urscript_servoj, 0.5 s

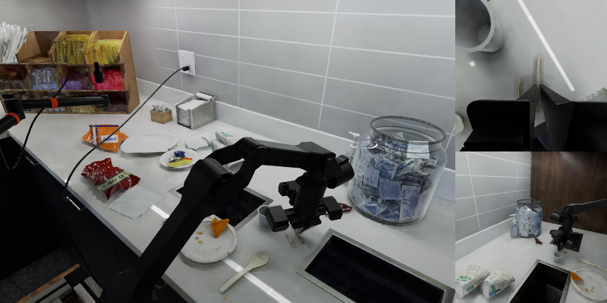R joints -13 134 112 -65 -11 -73, 463 -72 19, 10 18 -98, 87 -50 0, 3. Camera -63 -350 567, 61 63 -48, 71 -70 -1
servoj([-0.2258, 2.3444, 1.9615, -1.1299, -0.1992, -1.2715])
rq_move(247)

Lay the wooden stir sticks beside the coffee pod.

servoj([-0.2258, 2.3460, 1.9452, -1.1114, -0.1992, -1.2605])
rq_move(204)
